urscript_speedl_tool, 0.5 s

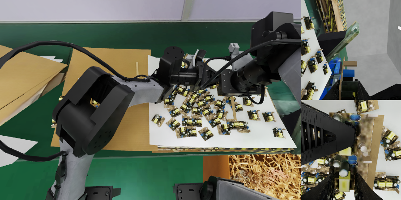R 238 388 253, 1 96 29, 100 0 -5, 23. L 237 390 302, 100 1 -6, 1 -99 -16, 16. Camera 523, 1 87 49, 100 -1 0

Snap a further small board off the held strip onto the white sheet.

speedl(in_tool([0.000, 0.002, -0.002, 0.00, 0.01, 0.00]), a=5) # right
rq_move(255) # right
speedl(in_tool([-0.013, -0.012, -0.078, 0.00, 0.03, -0.02]), a=5) # left
rq_move(43) # left
